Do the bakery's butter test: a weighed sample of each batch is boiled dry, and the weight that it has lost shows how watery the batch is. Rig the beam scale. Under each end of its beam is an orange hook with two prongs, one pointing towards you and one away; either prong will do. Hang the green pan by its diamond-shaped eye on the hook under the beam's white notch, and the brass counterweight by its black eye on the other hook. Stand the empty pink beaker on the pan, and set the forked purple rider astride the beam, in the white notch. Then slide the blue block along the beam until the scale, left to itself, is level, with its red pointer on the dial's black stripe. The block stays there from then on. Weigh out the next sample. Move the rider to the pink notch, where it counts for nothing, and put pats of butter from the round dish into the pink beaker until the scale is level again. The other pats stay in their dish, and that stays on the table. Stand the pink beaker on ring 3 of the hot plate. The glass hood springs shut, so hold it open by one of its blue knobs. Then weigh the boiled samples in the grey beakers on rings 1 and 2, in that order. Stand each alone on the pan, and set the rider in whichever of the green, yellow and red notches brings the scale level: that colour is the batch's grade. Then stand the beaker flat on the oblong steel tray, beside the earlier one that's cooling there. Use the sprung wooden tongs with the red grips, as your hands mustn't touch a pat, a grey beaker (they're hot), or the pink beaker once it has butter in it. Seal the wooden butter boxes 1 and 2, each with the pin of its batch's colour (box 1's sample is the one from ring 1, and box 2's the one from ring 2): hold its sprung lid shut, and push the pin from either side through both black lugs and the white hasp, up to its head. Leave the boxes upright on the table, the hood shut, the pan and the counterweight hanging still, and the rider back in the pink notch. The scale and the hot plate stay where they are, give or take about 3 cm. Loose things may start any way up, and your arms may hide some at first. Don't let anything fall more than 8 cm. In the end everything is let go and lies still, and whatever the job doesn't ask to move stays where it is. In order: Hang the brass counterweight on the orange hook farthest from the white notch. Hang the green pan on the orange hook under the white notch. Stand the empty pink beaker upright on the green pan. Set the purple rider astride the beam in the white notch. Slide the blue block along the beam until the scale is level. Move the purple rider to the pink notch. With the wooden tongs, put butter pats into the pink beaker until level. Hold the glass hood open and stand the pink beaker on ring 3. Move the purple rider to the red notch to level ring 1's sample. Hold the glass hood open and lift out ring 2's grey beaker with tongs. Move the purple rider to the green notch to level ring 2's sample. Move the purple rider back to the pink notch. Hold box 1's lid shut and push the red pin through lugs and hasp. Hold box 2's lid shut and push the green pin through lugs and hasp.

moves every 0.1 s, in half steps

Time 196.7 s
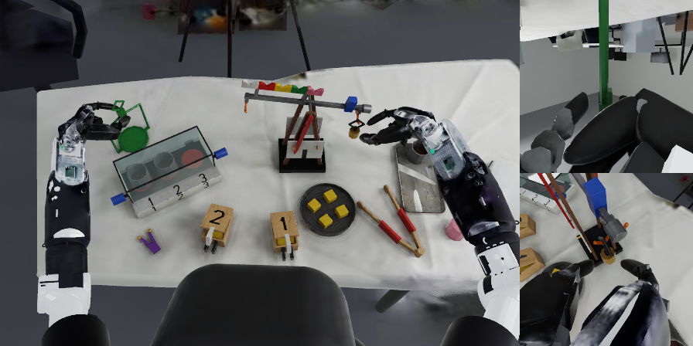C562 R549690376431566530551515585035e586668289 L420699395568518572427500569025e414686296

Re508484499 L504502504500500500480
Re510482499 L502502500500502500486
R504496502
hold
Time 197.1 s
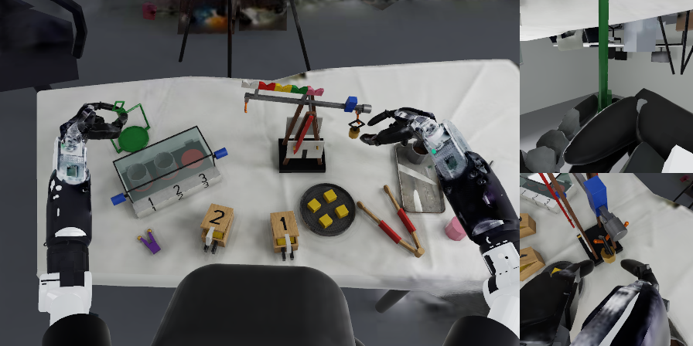C562 R549690375431566530551515585035e587666289 L421699396568517571428500569009e415685297

hold
hold
hold
hold
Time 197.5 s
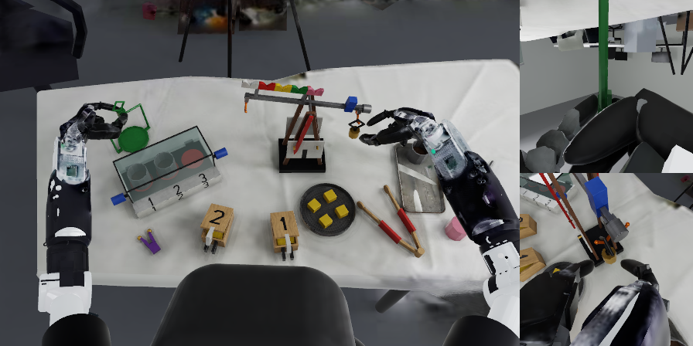C562 R549690375431566530551515585035e587666289 L421699396568518571428500569009e415685297

hold
hold
hold
R519500485502502500500 L502474500
R538500470504506498500 L502448500
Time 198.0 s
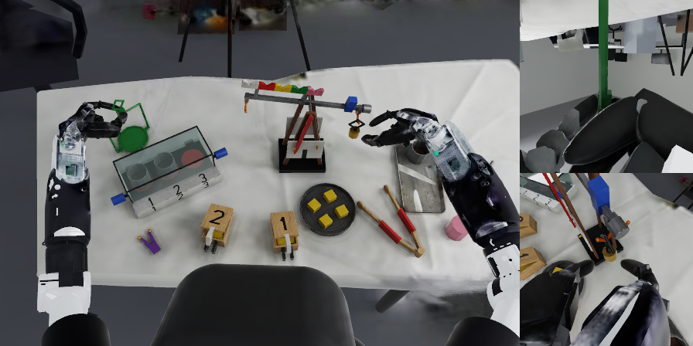C562 R551689373432566531552513585035e589666286 L421696396568518571428501569009e414685297

R567510446504510498506 L506416498502508500498
R584516429504512498506 L510400495502514500498
R595530422504514496517 L523394488504518502498
R595536420504514496516 L537398480504522502498
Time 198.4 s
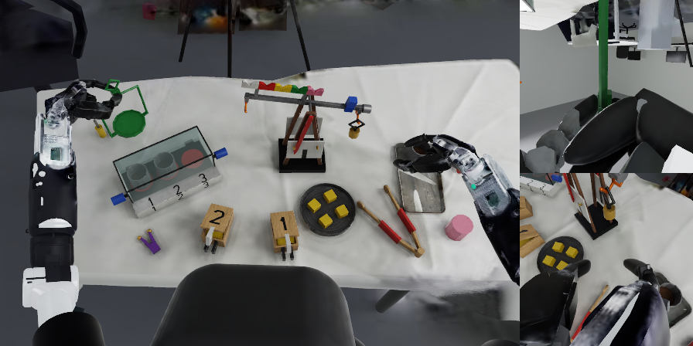C562 R565691362435565539558509581043e598665272 L424680394574518565434501575009e411680298

R595544418504514496521 L566432460502526500498
R593548418504514496517 L587464444502530500498
R591556418502514496514 L598494436500532500498e482514475
R587558420502514496509 L602502435500532500498e483510477
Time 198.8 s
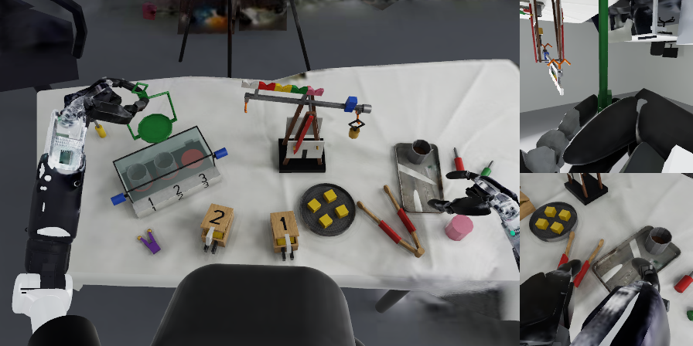C562 R584699346441565548566504575064e603663254 L441670384586517547452501588009e408681295

R583562425502512498506 L598506438500530502498
R580564429502512498500 L600504441500528500498
R563556444502510498500 L605504453500524498498
R545544457500508498500 L608502465502520498498e519502515
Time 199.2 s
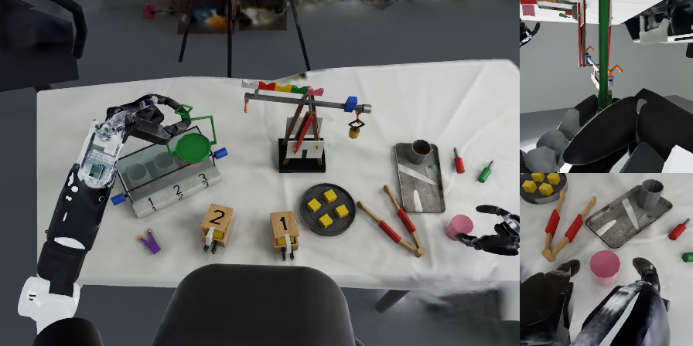C562 R600712332447564555572500570067e603663243 L464672372594517528471501596009e410684294

R523524479 L607500477502514500498e525496522
R505510492 L603498485502512502498
L596510494502512500498
L582526501500508498498
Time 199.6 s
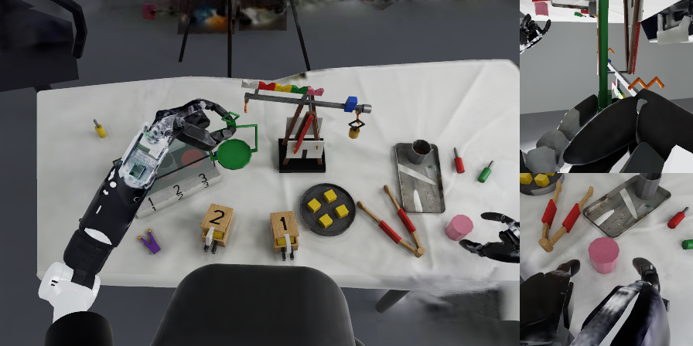C562 R602714331448565555573500569067e603663242 L484674369596518520479500598009e417685299

L551540507
L525546510
L506530508
L504510500
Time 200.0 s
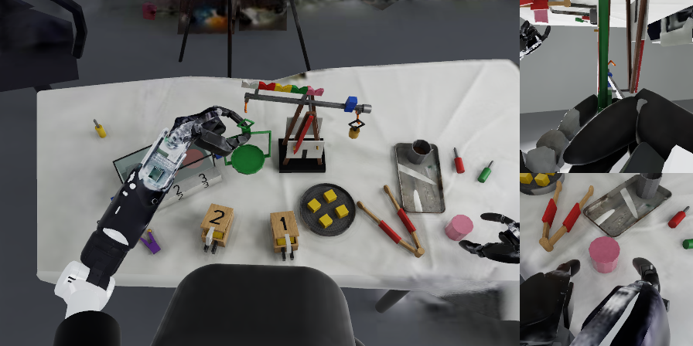C562 R602714330448565555573500569067e603664242 L489681371597518519480501598009e422687299

hold
Le494494502
L510518501500512500498
L518534507500522502498
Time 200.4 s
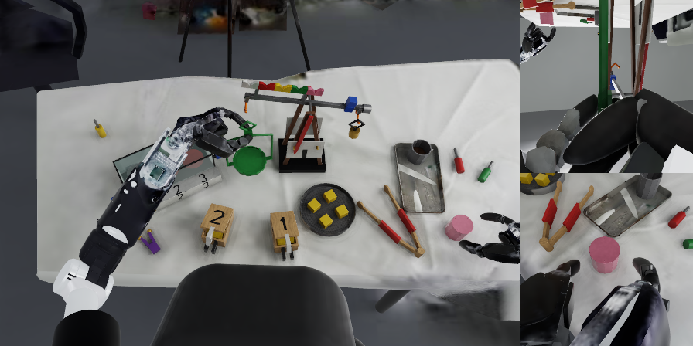C562 R602714330448565555573500569067e603664242 L490683371597517515484500599009e421686300

L521542517498522502498
L523538523500522500498
L516522537500514500498
L509508552
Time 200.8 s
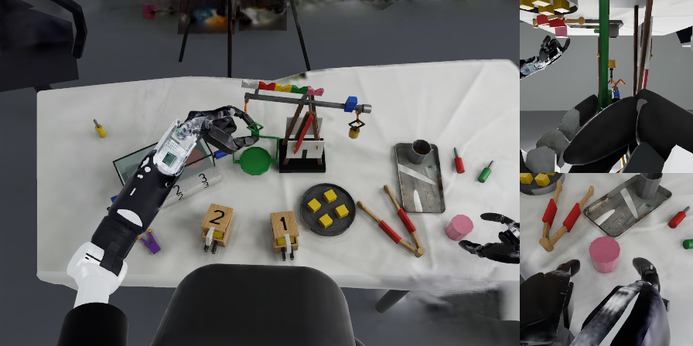C562 R602714330448565555573500569067e603664242 L493691377598519501499501600009e428682306

L506496556502498500498
L505492554506496500498
L503488550510492499498
L501486548514488499498
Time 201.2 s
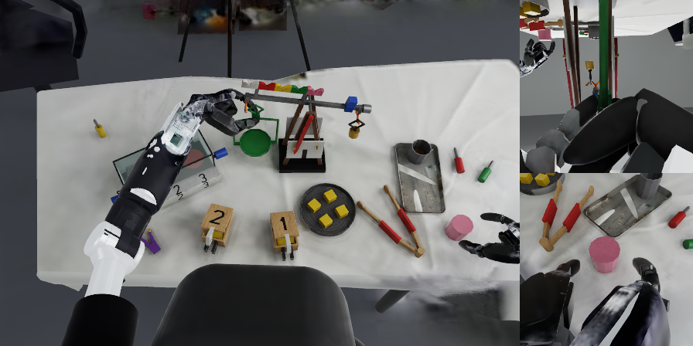C562 R602714330448565555573500569067e603664242 L493691388598519506495496600009e436675312

L496478538514490499498
L494472530510496499498
L489470519508502497498
L488468507506506498498
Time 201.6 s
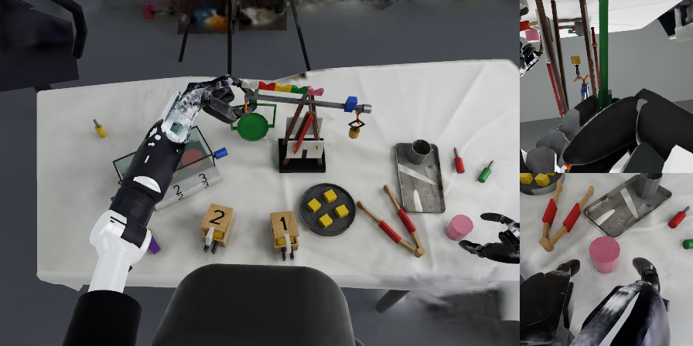C562 R602714330448565555573500569067e603664242 L492687392598519507495489599009e439670314

L486468503504506500498
L484466503504506500498
L490478503
L496490504
